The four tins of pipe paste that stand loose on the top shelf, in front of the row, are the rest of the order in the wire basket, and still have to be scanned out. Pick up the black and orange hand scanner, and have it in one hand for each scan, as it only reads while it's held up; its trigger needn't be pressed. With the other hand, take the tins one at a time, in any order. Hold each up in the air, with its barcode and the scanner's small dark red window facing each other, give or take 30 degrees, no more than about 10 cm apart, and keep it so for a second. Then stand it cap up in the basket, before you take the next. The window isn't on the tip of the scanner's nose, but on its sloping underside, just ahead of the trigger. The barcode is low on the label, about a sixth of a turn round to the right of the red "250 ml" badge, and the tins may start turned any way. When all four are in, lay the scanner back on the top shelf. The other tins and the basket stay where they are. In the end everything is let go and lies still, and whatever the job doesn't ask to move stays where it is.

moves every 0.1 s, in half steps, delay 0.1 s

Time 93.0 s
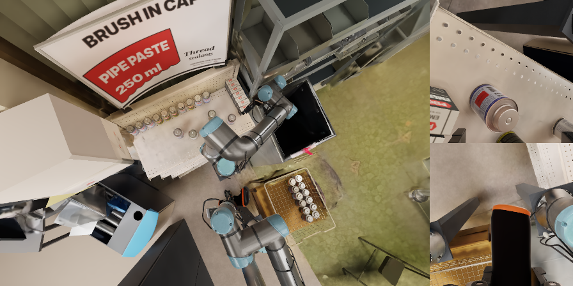C581 R523735211521598504483500599039 L550800352448582475449447432088

R524484495
R512492496
R506496498
R503498498
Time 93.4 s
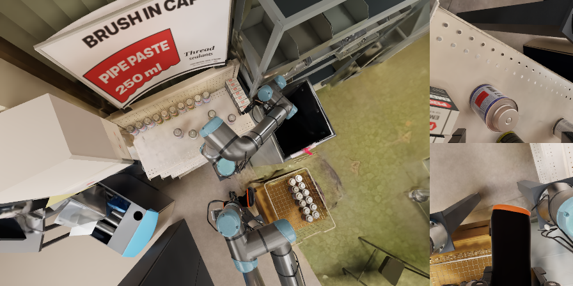C581 R527732211521598504481500598039 L550800352448582475449447432088

hold
hold
R503500505
R520500518500500497490
R546500536503498493490
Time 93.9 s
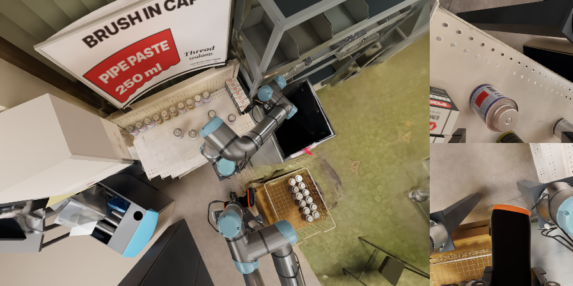C581 R528732211521598504481500598039 L550800352448582475449447432088

R579500559505498489490
R615498578506496484490
R653496590504496478490
R691492595503496473490
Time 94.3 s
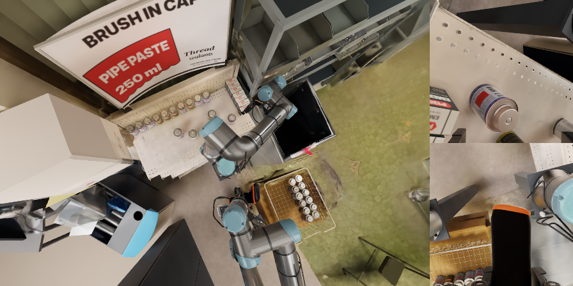C581 R536732217525597506480499598039 L550800352448582475449447432088

R726488590500496468490
R757484575496496463490
R705488550494498470490
R721484531490498468490
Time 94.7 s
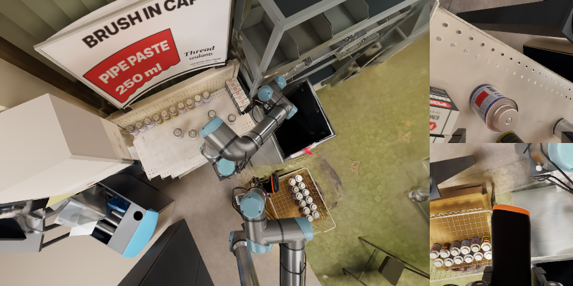C581 R561730228537593507479501598039 L550800352448582475449447432088

R738480510483500466490
R765472486476502463490
R713478481481504470490
R721474458476506470490
